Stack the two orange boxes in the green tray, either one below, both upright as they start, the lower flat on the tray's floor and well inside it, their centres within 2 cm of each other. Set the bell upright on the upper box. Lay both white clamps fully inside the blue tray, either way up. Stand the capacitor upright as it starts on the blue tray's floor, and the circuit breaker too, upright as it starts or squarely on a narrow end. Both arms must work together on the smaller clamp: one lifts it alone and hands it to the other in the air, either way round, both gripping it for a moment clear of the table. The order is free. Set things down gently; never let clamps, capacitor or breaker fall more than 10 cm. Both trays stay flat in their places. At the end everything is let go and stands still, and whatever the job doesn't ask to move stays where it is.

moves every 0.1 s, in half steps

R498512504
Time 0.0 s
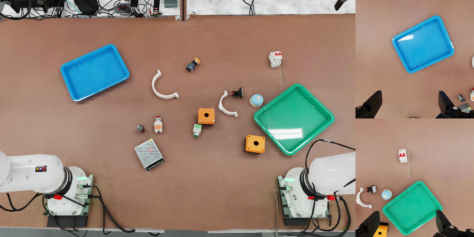C570 R644649404499600496600501499089e636597289 L373644401495600496600505506089e373596285

R496524508
R492552518500498500486
R488574526502498500486
R484584528502496500487
R482590528502496500488
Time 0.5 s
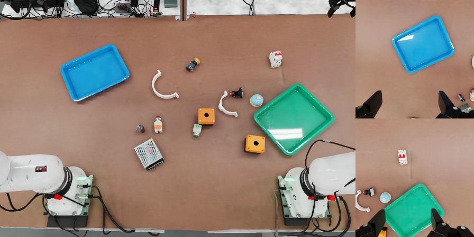C570 R643660407500600496600500500075e635598291 L373644401495600496600505506089e373596285

R482590528502496500489
R482586528502496500489
R484586528502496500494
R484588530504496500495
R484586530504496502495
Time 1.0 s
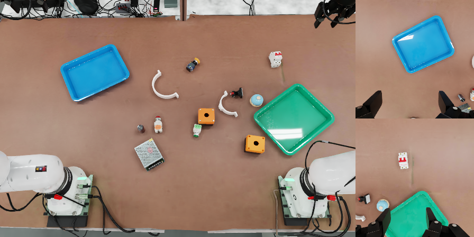C570 R640677412500600496600500502060e635599295 L373644401495600496600505506089e373596285

R482588530
R482588530
R480584530
R478586530502496502500
R478586532
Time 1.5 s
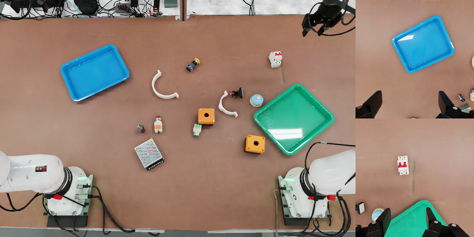C570 R638694417501600496600499503060e634602302 L373644401495600496600505506089e373596285

R478584532
R478586534504496504500
R478588534504496504500
R478586532504496504500
R478586532502496504500
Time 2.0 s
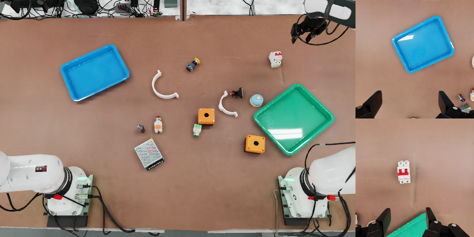C570 R636710422501600497600499505060e634605309 L373644401495600496600505506089e373596285

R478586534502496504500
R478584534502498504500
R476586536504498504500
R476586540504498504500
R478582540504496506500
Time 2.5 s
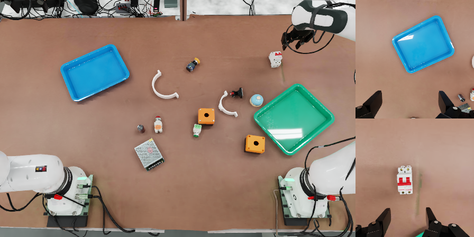C570 R633727426502600497600498507060e633611318 L373644401495600496600505506089e373596285

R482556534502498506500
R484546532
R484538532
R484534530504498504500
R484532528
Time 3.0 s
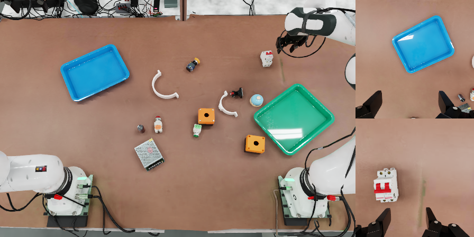C570 R631739429501600497600499508060e632617324 L373644401495600496600505506089e373596285

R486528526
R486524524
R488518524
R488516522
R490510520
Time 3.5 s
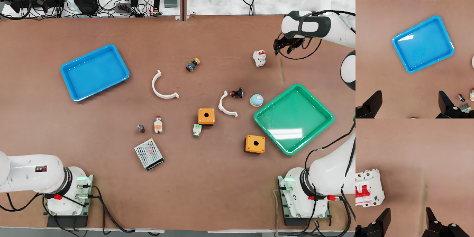C570 R631744431501600498600499509060e632619327 L373644401495600496600505506089e373596285

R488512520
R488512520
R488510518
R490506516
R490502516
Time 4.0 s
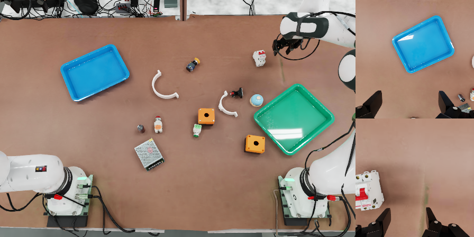C570 R630746432501600498600499509060e632621329 L373644401495600496600505506089e373596285

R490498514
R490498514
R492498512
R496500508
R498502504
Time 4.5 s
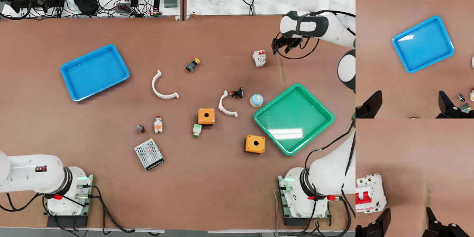C570 R629745433500600499600500509060e632621329 L373644401495600496600505506089e373596285

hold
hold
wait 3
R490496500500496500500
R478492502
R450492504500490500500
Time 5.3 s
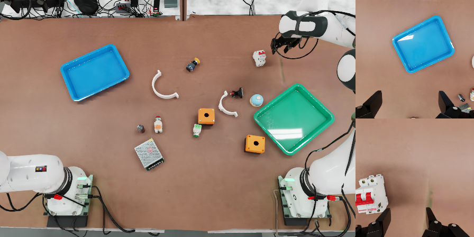C570 R627745434499600499599501510060e631622329 L373644401495600496600505506089e373596285

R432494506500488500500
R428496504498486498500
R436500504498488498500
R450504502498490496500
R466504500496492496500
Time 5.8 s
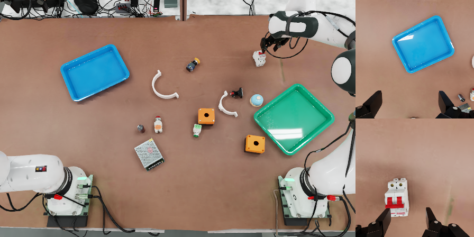C570 R613745435498600500598502518060e628622330 L373644401495600496600505506089e373596285

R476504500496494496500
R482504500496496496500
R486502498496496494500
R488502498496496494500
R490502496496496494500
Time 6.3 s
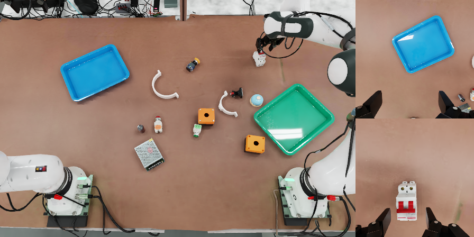C570 R608745436497600501598503521060e626624331 L373644401495600496600505506089e373596285

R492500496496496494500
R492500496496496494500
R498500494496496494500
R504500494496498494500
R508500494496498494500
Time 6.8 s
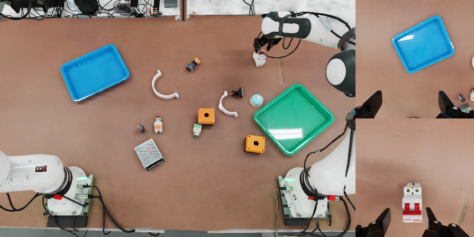C570 R606745436497600501598503522060e626624331 L373644401495600496600505506089e373596285

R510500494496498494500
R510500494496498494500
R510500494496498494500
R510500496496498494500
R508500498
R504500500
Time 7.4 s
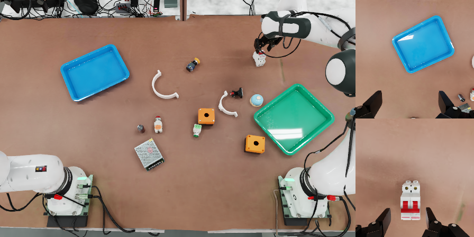C570 R607745436499600499597502524060e626624331 L373644401495600496600505506089e373596285

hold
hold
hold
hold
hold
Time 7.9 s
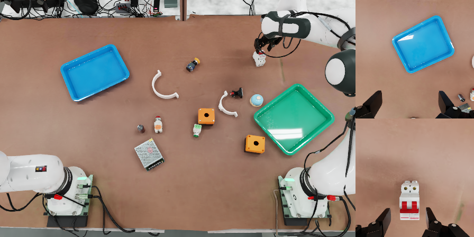C570 R607746436499600498597501523060e626625332 L373644401495600496600505506089e373596285

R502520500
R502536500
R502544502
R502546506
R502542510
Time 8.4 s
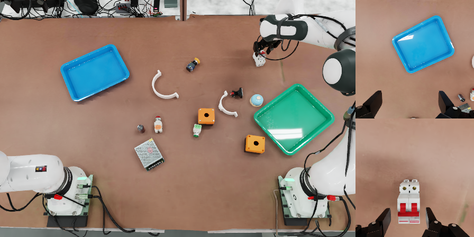C570 R607751435500600496597501523060e625627333 L373644401495600496600505506089e373596285

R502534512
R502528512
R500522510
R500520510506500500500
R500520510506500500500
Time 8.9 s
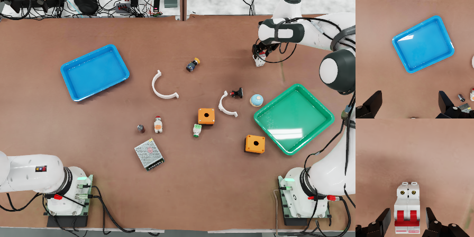C570 R607756435500600496597501523060e625630335 L373644401495600496600505506089e373596285

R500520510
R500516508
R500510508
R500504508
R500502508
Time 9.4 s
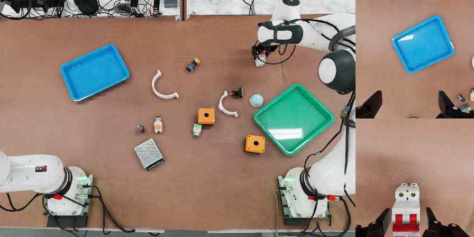C570 R608758435500600497597501523060e625631336 L373644401495600496600505506089e373596285

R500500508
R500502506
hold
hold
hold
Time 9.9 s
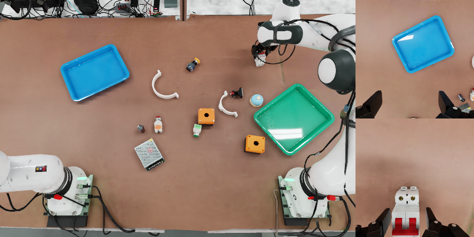C570 R607758436500600499597501523060e625631336 L373644401495600496600505506089e373596285

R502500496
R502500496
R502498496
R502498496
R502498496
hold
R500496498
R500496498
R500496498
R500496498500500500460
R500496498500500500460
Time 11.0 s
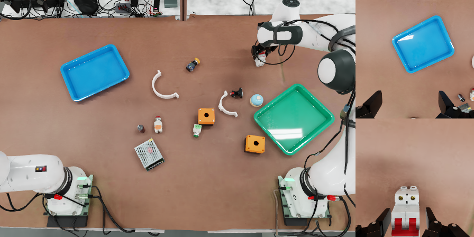C570 R607759436500600499597501523060e625631336 L373644401495600496600505506089e373596285

R500496498500500500460
R500496498500500500460
R502498498500500500462
R500496500500500500462
R500496500500500500462
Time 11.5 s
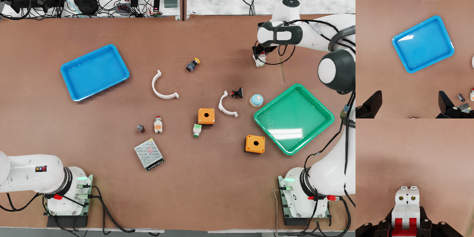C570 R607759436500600499597501523038e625631336 L373644401495600496600505506089e373596285

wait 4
R500488500 L510500492500502500500
R500478498 L520500482500504500500
R494460494 L540500464500508500488
R490446490 L556498446502512500488
R476442480 L568500430502514498480
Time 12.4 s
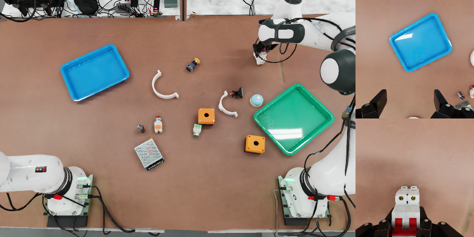C570 R607755437499600500597501523038e625629334 L377645399494600496600506503077e373596284

R462444470496502500490 L572502420504516498491
R450452462 L566524422504514496480
R442458458496504500490 L558546428506512496488
R442464458496504500490 L550562436504512496489
R442470456496506500490 L546572440504510496500
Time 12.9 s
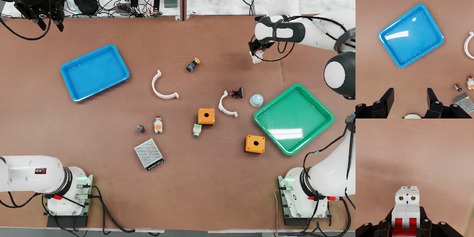C570 R597745432499600500598501521038e622622328 L390651387494600496600505494056e375594272

R442474456496506500490 L546576442504510496500
R442478458496506500490 L544574444504510496500
R440486458 L544572442506512496500
R438494458498504500490 L544570442506512496500
R438500458 L544568442506510496500
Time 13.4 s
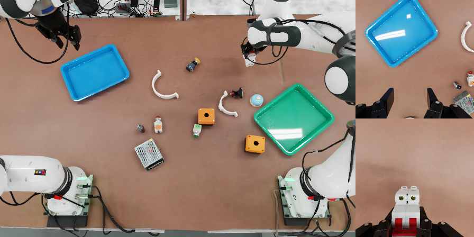C570 R586742424499600499598501518038e619618324 L399666380495600497599505487056e376594264

R436502460498504500490 L544568442506510496500
R434502464500506500490 L544568444506510496500
R434502466 L542566446504510496500
R434502468 L542566446504510496500
R434502466502504500490 L544568446504510496500
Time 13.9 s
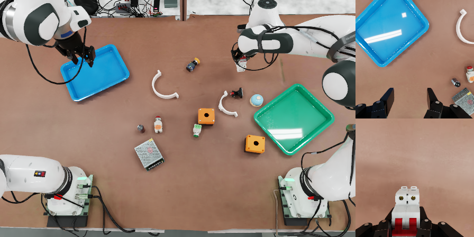C570 R575743417500600498599500515038e615617321 L407680372495600497598504481056e376595259

R436502468500506500490 L544566448506510496500
R434502468 L544566448506510496500
R434500468502506502490 L542566448506508496500
R434500470 L540564448506508496500
R434502468502504502490 L540564448506508496500
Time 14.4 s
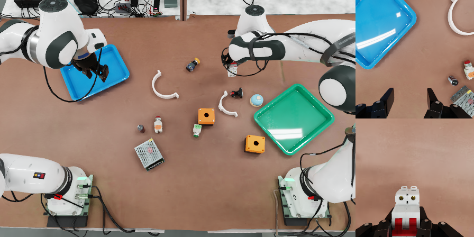C570 R563744410500600499599500512038e611616319 L416695364496600498596503473056e376595257

R434502468502504500490 L542564448506506496500
R434502470500504500490 L542562450506506496500
R432500470500506500490 L542562450504506496500
R432502470 L542564452504506498500
R434502470502506502490 L542564454504506498500
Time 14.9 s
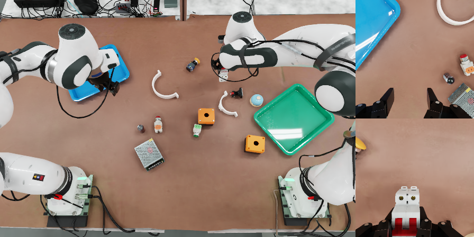C570 R552744403500600498600500510038e608616317 L423707356496600499594503467056e377595256

R432504470 L546568456504504496500
R432506470502504502490 L548572456502504496500
R432506470500504500490 L548574458500504496500
R432506472500506500490 L550576460500506496500
R430510472 L552578460500506496500
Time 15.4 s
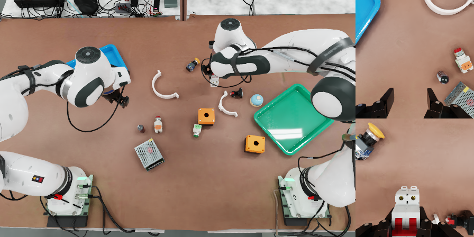C570 R541745396500600499600500507038e604616315 L431720348497600500592503461056e378595258

R430512474 L552578460500506496500
R428520476500504502490 L552578458498504496500
R428528478 L552578458498504496500
R428536482500506502490 L550578460498504496500
R430542486 L548574462500506498500
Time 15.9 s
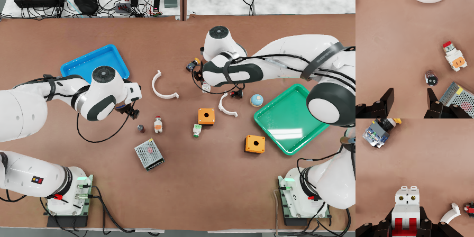C570 R529746388500600499600500504038e600617313 L440735340499600500590501456056e382595267

R432542492 L542568468
R438538498500504502490 L536558474500504500500
R444534502 L530548480500504498500
R450530506 L524540484
R460524510 L516528492
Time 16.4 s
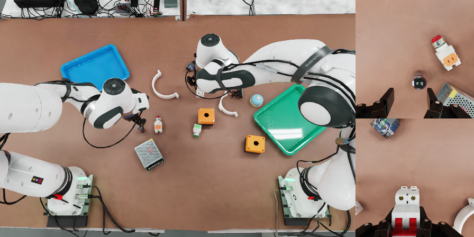C570 R523751384500600499600500502038e596619313 L446745334499600499588500453056e386596277

R462522510 L514522492502502500500
R464520512 L512518494
R464520510 L514516494
R464520510500502502490 L514518494
R464522508 L514518494
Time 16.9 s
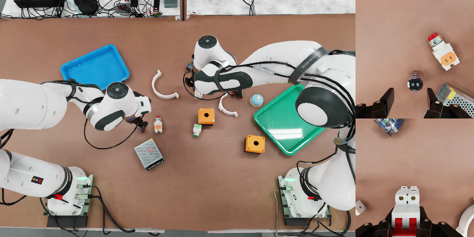C570 R520752383500600499600500502038e595620313 L448748333499600499587500451056e387596281

R464522508 L516518494502502500500
R466520510 L514514496
R470518512 L512510498
R474516514 L510504502
R476516516 L510502504
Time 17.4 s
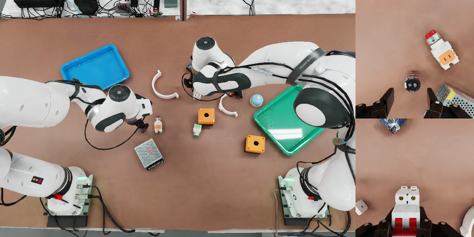C570 R519753382500600499600500502038e594621314 L448750332499600499587501450056e388597283

R476514516 L510500504
R476514516 L510500504
R478514514 L508500504
R484512510 L506500502
R492506506
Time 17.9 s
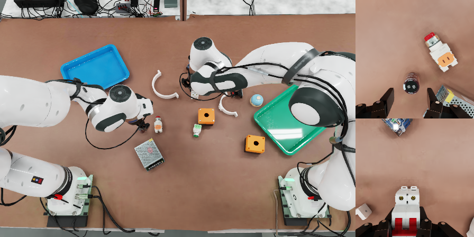C570 R516755384500600499600500501038e592624315 L449750332499600500587501451056e388597284

hold
R504496500
R506492498
R506494496
R506494496
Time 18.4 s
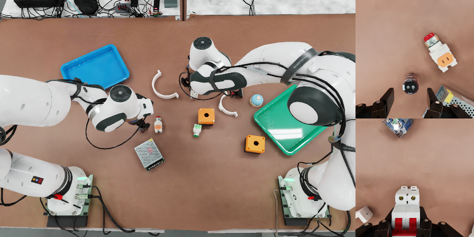C570 R515755385499600499600501501038e592625316 L450750332499600500587501451056e388597284

R504494494
R504494494
R504494494
R506494496
R506494496
R506496494
R506498494
R506500494
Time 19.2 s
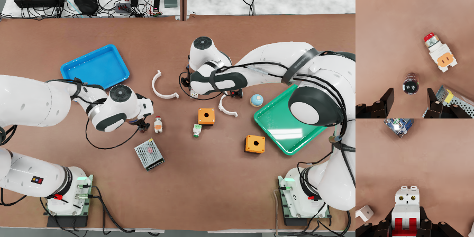C570 R515755384499600499600501501038e593624316 L450750332499600500587501451056e388597284

R506500496
hold
hold
hold
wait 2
R500510502 L500520502
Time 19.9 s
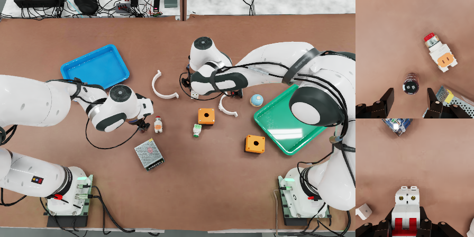C570 R516754384499600499600501501038e593624315 L450750332499600500587501451056e388597284

R500516502 L500538502
R498520502 L500544500
R498520504 L502552496
R496518506 L500550498
R494518508 L502544502
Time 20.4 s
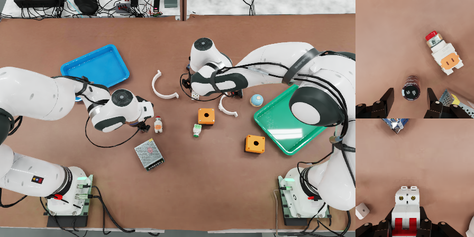C570 R517755383500600498600500501038e593624315 L449755332499600502587502450056e389599291

R492516510 L504536502
R492516510 L506530502
R492518510 L506526500
R492518510 L506526500
R492518510 L506526500
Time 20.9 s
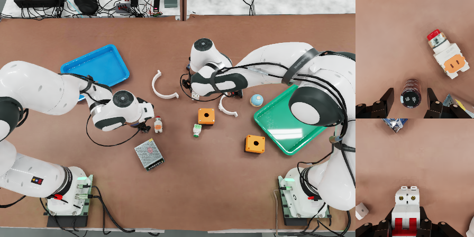C570 R517756383500600498600500501038e593624316 L449760332499600501587501450056e390602297

R492516510 L504520500
R492510510 L504516500
R492504508 L504510502
R494498506 L502508502
R496496504 L502506502
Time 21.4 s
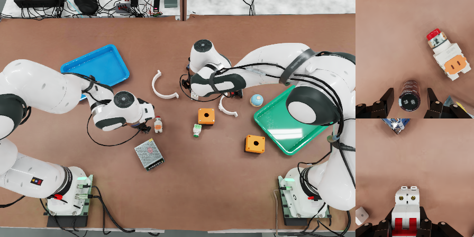C570 R516758384499600499600501501038e592626317 L449762332499600500587501451056e391603299

L502506502
L502506500
L502506500
L502504500
R502500496
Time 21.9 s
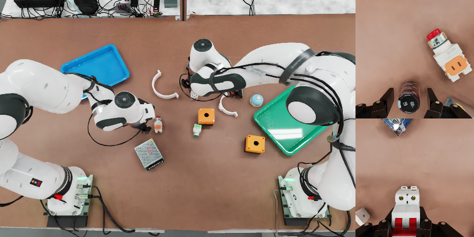C570 R516758384499600499600501501038e592626317 L449763332499600500587501451056e392603300

R502500496
hold
R502500496
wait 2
R502500498500502498518 L498498500500500500460
R504500498500502498518 L498498500500500500460
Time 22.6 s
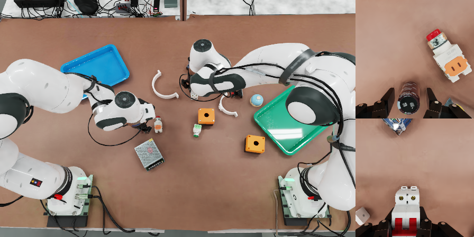C570 R516758384499600499600501501040e592626316 L450763332499600500587501451046e392603300

R502500498500502498518 L498498500500500500460
R502500498500502500514 L498498500500500500463
R502498498 L496492498500500500468
R502498500 L498492498500500500468
L496492498500500500468
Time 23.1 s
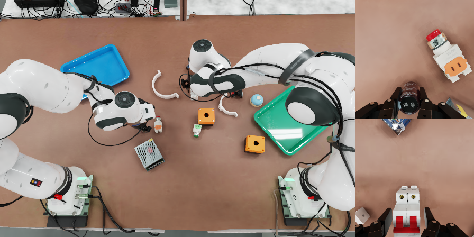C570 R516758384500600499600500501056e591626316 L450763333499600500587501451032e392603300

L496492498
L496494498
L496494498
L496492498
R502492498 L496480500
R502484498 L496466500
R502468498 L490444512
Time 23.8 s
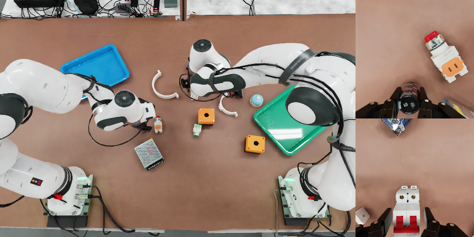C570 R516758384499600499600501501056e591626316 L451762332500600499588499452032e392603300

R502454498 L478426524
R502442498 L464422546504506504490
R504438496 L452424562504510504490
R504438494 L448432568504510504490
R512446490492504502500 L450444570502510504490
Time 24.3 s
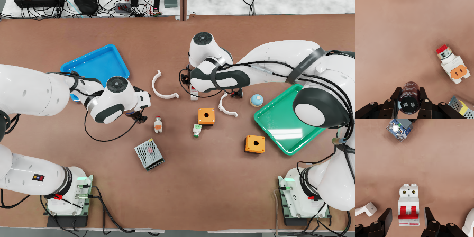C570 R516748385500600500600500501056e594621314 L446750342500600500586500449032e387598289

R520454486486508504500 L456454572500510502490
R530470482478512508494 L458468578500510502490
R534480478474514512494 L458480584498512502490
R534490476470514514494 L458490584498512502490
R536494472470512516494 L460496586496512502490
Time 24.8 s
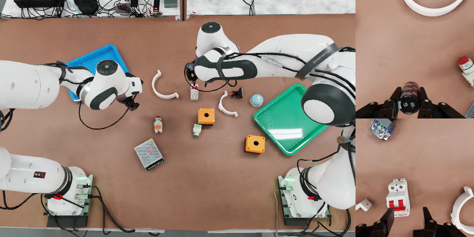C570 R522743384499600490600500492050e598619314 L438745356500600502584501445032e384597288

R534494470470512516494 L462504588496512502490
R532494468470512516494 L464512588494512500490
R530494468470512516494 L464516592494514500490
R528496468470512516495 L464518594494514502490
R528496470470512518495 L464518592494514502490
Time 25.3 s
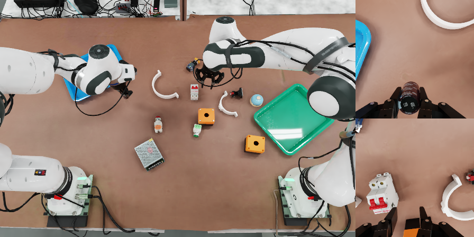C570 R531744381492596472598502480039e603618317 L429744373500600502581501441032e382600296

R526500472470512518494 L464516592494514502490
R526504474470512518494 L464516594496514502490
R524506476472512516494 L464516592496514502490
R522510478472514516500 L462516594496514502490
R518516478472514518500 L462518594496514502490
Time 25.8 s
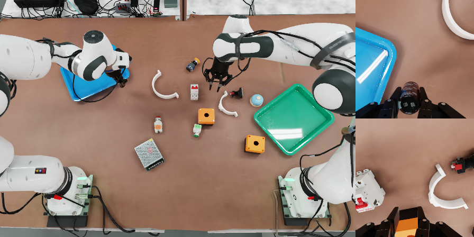C570 R540744377486589458596501470033e608618320 L422744389500600502577501436032e379604306

R516518480472514518500 L462518594496514502490
R516520482470512518500 L462520594496514502490
R516520484470512518500 L462524594494514502490
R512518488472512518500 L464534588494512502490
R506516494476512518500 L468542578496512502490
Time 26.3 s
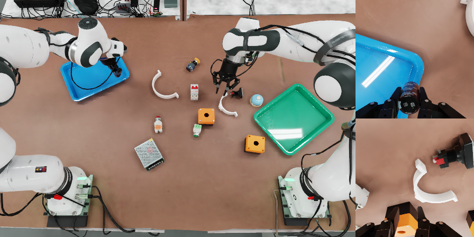C570 R548747373479581445593498462033e611621324 L415745405501600502573501432032e376609315

R498512498480510518500 L476544564496510502490
R492510500482508518500 L482546550496510502490
R488508502484508518500 L488544538496508502490
R484506504488506516500 L488538532496508504490
R482506506490506516500 L490534526496508504490
